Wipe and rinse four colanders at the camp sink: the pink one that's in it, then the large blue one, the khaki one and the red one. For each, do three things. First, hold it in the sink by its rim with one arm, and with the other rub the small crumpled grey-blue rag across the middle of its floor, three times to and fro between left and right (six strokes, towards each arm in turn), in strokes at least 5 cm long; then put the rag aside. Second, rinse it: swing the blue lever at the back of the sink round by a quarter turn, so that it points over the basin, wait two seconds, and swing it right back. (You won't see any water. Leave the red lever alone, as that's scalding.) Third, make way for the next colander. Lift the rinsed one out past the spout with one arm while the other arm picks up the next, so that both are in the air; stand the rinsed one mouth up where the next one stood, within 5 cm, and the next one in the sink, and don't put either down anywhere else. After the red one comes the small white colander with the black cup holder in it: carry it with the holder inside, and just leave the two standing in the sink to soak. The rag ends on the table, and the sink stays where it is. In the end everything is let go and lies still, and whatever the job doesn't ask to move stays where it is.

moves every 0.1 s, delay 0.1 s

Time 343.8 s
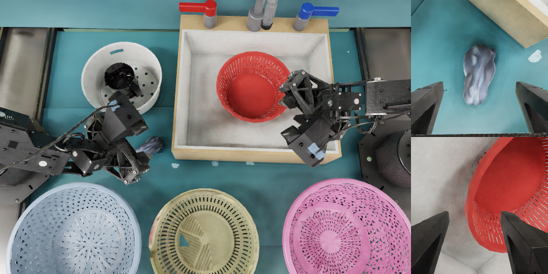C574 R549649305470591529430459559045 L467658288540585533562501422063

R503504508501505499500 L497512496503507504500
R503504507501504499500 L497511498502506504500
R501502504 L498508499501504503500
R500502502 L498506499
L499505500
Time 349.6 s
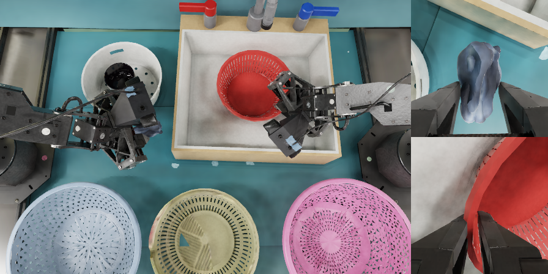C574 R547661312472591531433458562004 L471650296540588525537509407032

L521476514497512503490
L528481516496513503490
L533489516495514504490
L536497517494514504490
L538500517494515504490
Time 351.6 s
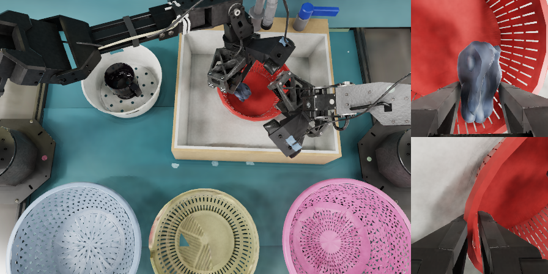C574 R547661312472591531433458562004 L521659323516595471444485419032

L503514503499502500490
L502508502
L501506502
L501507502
L500509501
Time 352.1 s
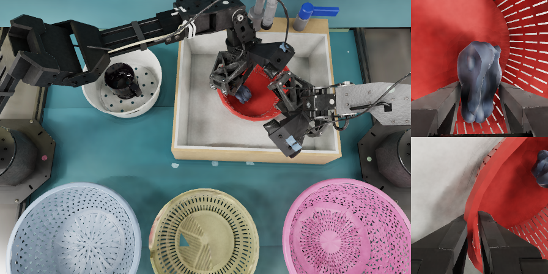C574 R547661312472591531433458562004 L522663323515595471442485420032

L499510501
L498511500
L497512501
L496511500
L496509500
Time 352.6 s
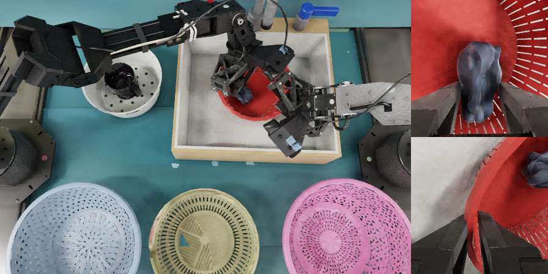C574 R546661312472591531433458562004 L523666323517594472442486420032

L496506501
L496506500
L496506500
L496506500
L496506500
L497505500
L496504501
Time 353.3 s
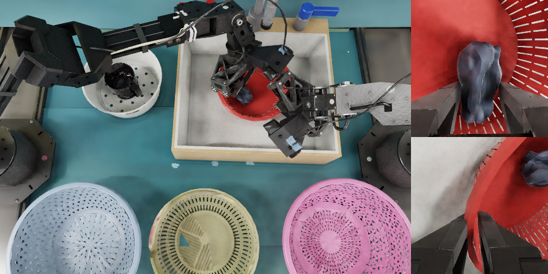C574 R546661312472591531433458562004 L523666323517594471442486420032

L496504501
L504506500500500497490
L512508500500500492490
L522508500500500485490
L530507499500500480490
L533506498500499479490
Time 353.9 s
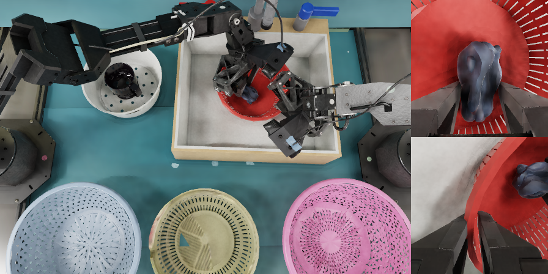C574 R546661312472591531433458562004 L530667325532590470440495420032

L534505497500499479490
L529505496499499482490
L525503495499499484490
L507504496499499496490
L493506495498499506490
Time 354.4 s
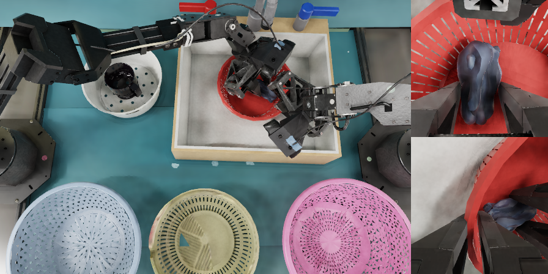C574 R547661312473591531433459562004 L540667325553580471441511420032

L479506494499500515490
L470505495499500521490
L464504496500501524490
L461505497500501526490
L465504497501502523490
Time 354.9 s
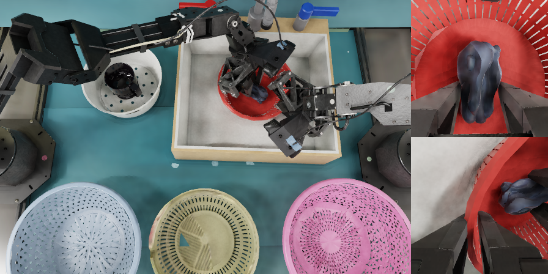C574 R547661312473591531433459562003 L530667324532590470441494419032

L470504497501501519490
L490505497500501507490
L505506499500501497490
L520506500500500487490
L529506500500500481490
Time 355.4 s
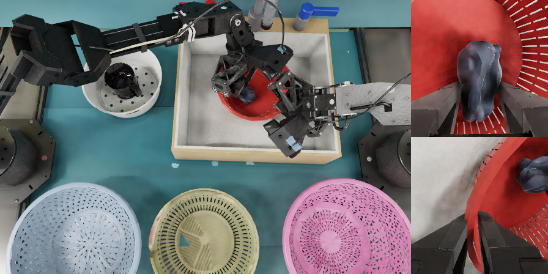C574 R546661312472591531433458562003 L526667324524592470441489420031

L533506499500499479490
L534505497500499479490
L530504496499499481490
L525502496499499484490
L507505496499499496490
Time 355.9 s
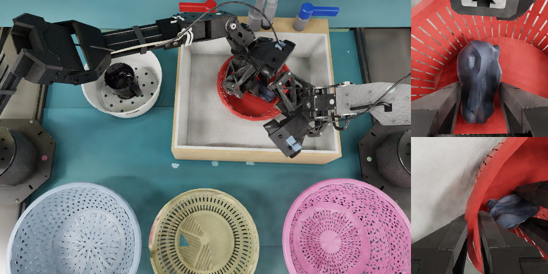C574 R547661312472591531433458562003 L540667325553580471440510421031

L493504496499499506490
L480505495499499515490
L470505495499500521490
L464504495500501524490
L461504497500502525490
